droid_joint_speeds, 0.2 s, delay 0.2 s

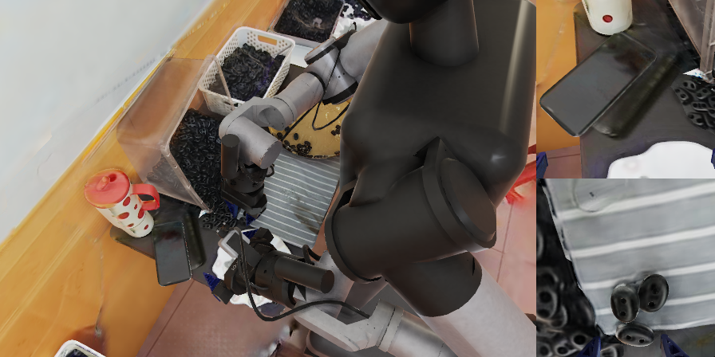R joints -50 -11 60 -86 -40 83 83, 281 83 17, 2 12 -99, -98 17 0, 38. L joints 48 17 -12 -141 10 28 94, 258 217 117, 83 -12 -54, -17 -99 -3, 103. Camera 59 419 879, 21 -47 -86, -91 -41 0

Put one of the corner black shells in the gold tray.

[0.00, 0.00, 0.01, 0.00, 0.00, -0.01, 0.01, 0.62, 0.00, 0.00, 0.00, 0.00, 0.00, 0.00, 0.00, 0.00]
